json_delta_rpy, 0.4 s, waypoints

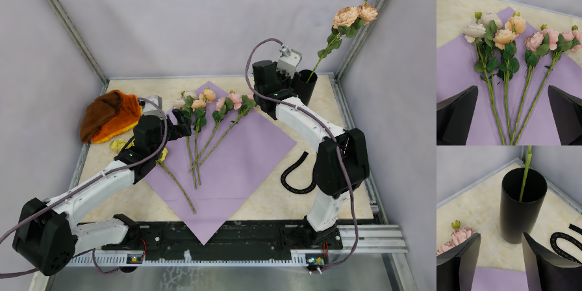R 491 -248 231, 74 -63 -25, -64 -76 1, 49. L 360 146 194, 94 -18 -28, -8 -94 32, 88. Camera -112 -20 851, 49 3 -87, 0 -100 -3

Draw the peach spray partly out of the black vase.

{"right": {"position": {"x": 14.7, "y": -27.3, "z": 29.7}, "rotation": {"roll": -4.4, "pitch": -3.8, "yaw": -12.5}, "grip": 0.50}}
